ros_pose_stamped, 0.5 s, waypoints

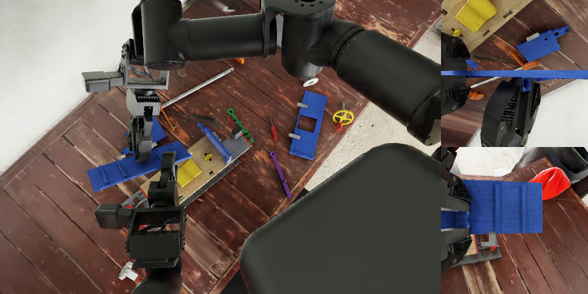R 453 52 254, -32 69 -65, 82 -14 -55, 22. L 378 9 246, 52 -56 -64, 43 -48 77, 6. Camera 180 48 953, 18 -20 -96, -75 -66 0
right_pose: {position: {x: 0.4526, y: 0.0523, z: 0.2542}, orientation: {x: -0.753, y: -0.508, z: -0.066, w: 0.413}}
right_gripper: {position: 0.0220}
left_pose: {position: {x: 0.3780, y: 0.0090, z: 0.2463}, orientation: {x: 0.844, y: 0.330, z: 0.158, w: 0.392}}
left_gripper: {position: 0.0060}

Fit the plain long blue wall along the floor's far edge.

right_pose: {position: {x: 0.4530, y: 0.0520, z: 0.2540}, orientation: {x: -0.755, y: -0.505, z: -0.066, w: 0.413}}
right_gripper: {position: 0.0402}
left_pose: {position: {x: 0.3793, y: 0.0089, z: 0.2451}, orientation: {x: 0.844, y: 0.329, z: 0.158, w: 0.392}}
left_gripper: {position: 0.0000}
